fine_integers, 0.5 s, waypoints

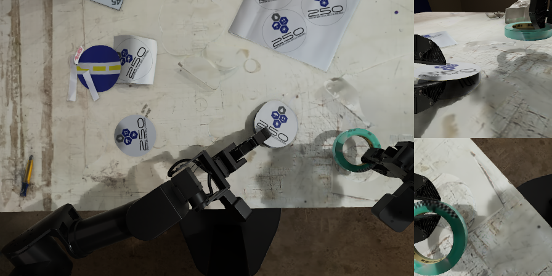R 261 -346 65, 0 0 -100, 64 77 0, 19. L 329 -87 43, 49 -70 -52, -30 42 -85, 24. Camera 298 8 705, 3 7 -100, 0 -100 -7
26100,-34626,6512,-10756,-29479,54,1919,32863,-8718,4307,-7551,23961,-13489,2352

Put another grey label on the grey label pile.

26101,-34620,6528,-10771,-29466,81,0,31666,-4079,4048,-6852,24618,-12390,2400
